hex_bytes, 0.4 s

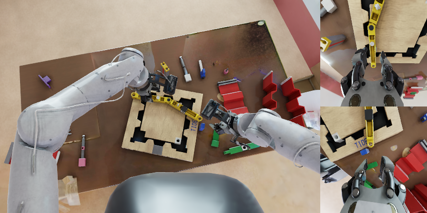R 217 922 208, -41 87 27, 55 0 83, 37. L -34 908 313, 26 96 -5, -19 0 -98, 36. Camera 1005, 0 96 28, 100 0 0

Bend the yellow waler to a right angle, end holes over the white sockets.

9D879495280E7EE7B9AF35E87C88888167EB7A8B45
